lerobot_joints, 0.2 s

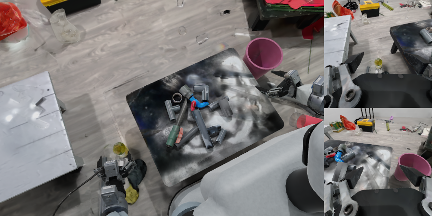R joints -121 68 71 135 27 -28 -30, 304 -336 381, 79 21 -58, 28 -96 2, 101. L joints 122 -73 -73 -135 -24 29 32, 293 350 369, 78 -18 -60, -24 -97 -3, 101. Camera 132 226 1215, 28 -13 -95, -44 -90 0
{"right_j1.pos": -121.1, "right_j2.pos": 68.2, "right_j3.pos": 71.4, "right_j4.pos": 135.5, "right_j5.pos": 27.1, "right_j6.pos": -28.4, "right_j7.pos": -30.4, "right_grip.pos": 100, "left_j1.pos": 121.6, "left_j2.pos": -72.7, "left_j3.pos": -72.9, "left_j4.pos": -134.8, "left_j5.pos": -23.8, "left_j6.pos": 28.9, "left_j7.pos": 32.4, "left_grip.pos": 100}

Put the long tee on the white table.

{"right_j1.pos": -121.1, "right_j2.pos": 68.2, "right_j3.pos": 71.4, "right_j4.pos": 135.5, "right_j5.pos": 27.1, "right_j6.pos": -28.4, "right_j7.pos": -30.4, "right_grip.pos": 100, "left_j1.pos": 121.4, "left_j2.pos": -71.1, "left_j3.pos": -72.6, "left_j4.pos": -135.4, "left_j5.pos": -23.8, "left_j6.pos": 30.4, "left_j7.pos": 32.8, "left_grip.pos": 100}
